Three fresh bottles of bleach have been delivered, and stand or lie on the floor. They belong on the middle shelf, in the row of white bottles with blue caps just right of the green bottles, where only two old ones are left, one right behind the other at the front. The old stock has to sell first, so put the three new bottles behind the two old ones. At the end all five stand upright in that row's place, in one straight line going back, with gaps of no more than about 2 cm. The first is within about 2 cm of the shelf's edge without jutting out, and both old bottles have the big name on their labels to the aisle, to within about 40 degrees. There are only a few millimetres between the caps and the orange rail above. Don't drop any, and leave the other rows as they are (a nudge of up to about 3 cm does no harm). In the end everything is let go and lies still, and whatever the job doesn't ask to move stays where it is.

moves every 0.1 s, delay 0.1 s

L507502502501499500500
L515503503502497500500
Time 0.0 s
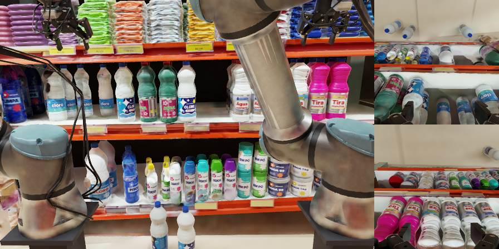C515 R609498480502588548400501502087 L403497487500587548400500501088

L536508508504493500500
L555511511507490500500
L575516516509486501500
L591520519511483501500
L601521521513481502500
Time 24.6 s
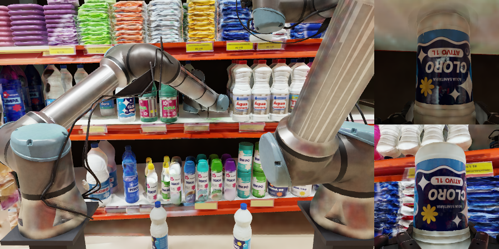C515 R568463497523519595403500524072 L501542624488520597401500488087

L500502500
hold
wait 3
L501497492
L502495485
L508492467
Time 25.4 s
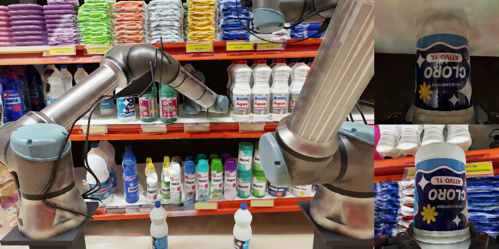C515 R568463497523519595403500524072 L501544624488521597401500488087

L513488452
L520491431
L526494414500499500500
L525495400
L522496391
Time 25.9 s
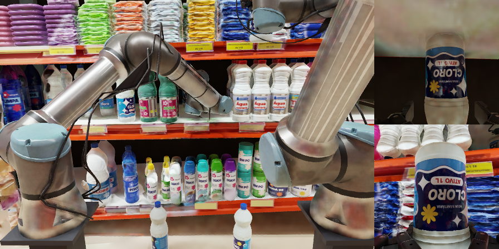C515 R568463497523519595403500524072 L506542608488521597401500488087

L518496386
L514496383
L512496382
L510496382
L509496382
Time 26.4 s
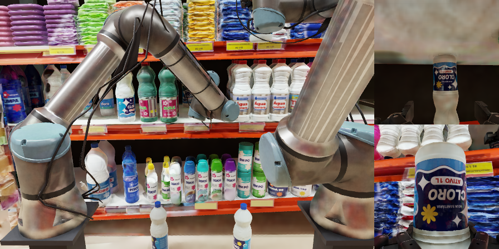C515 R568463497523519595403500524072 L512542575487521597401499487087

L508496382500501499500
L505497382498501499500
L503497382496501499500
L497510387495501499500
L491524393494502499500
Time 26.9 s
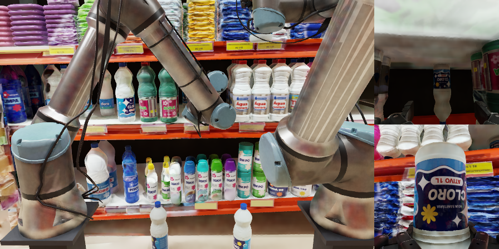C515 R568463497523519595403500524072 L514542539488523596401500487087

L483550413494503499500
L477572431495504499500
L473589448496503499500
L471599458496503499500
L471605465495500499500
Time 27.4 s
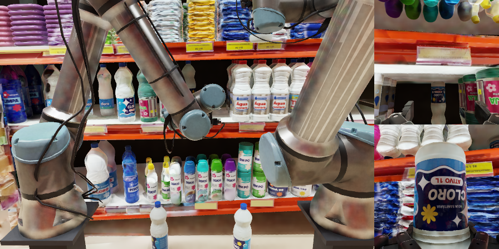C515 R568463497523519595403500524072 L510558514490529595400500490087

L470608468495498499500
L470609469494494499500
L470610470494491499500
L469611471493487499500
L469612472492483499500
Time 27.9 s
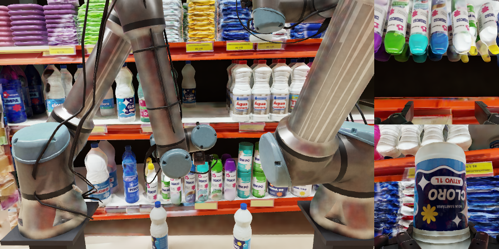C515 R568463497523519595403500524072 L501593504486535593401500486087

L467612473491480498500
L467612473491479497500
L466611473491479497500
L465611472491479497500
L464610472491481496500
